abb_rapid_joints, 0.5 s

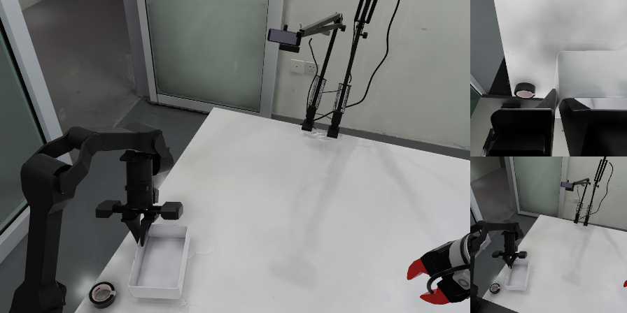R joints -7 116 83 -87 15 -19, 250 -73 76, -51 -20 -84, 29 -96 5, 1. Camera -195 -447 809, 72 25 -65, 35 -94 3
MoveAbsJ [-6.5,116.5,83.1,-86.7,14.8,-18.7], vmax, fine, tool0;
g_MoveTo 1.1;

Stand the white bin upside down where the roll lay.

MoveAbsJ [-8.3,112.1,83.6,-85.3,14.9,-17.6], vmax, fine, tool0;
g_MoveTo 0.0;
